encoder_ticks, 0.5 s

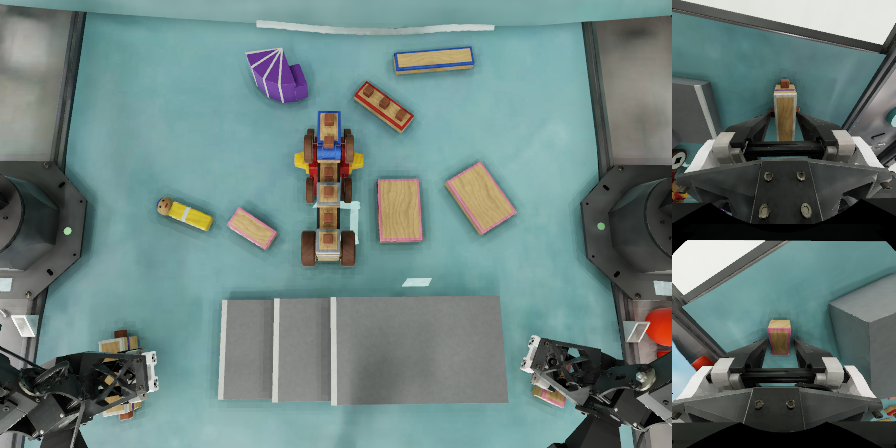R joints 52 -1 49 0 41 -13, -200 -308 19, -1 0 -100, 43 90 0, 45. L joints -49 -3 45 1 47 31, -200 288 37, 0 0 -100, -17 99 0, 47. Camera -131 8 668, 21 -1 -98, 0 -100 1
2641,2031,2610,2051,2519,1898,45,1491,2014,2562,2055,2585,2397,47

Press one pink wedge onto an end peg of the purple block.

2636,2031,2628,2051,2512,1893,47,1487,2019,2562,2055,2585,2391,47
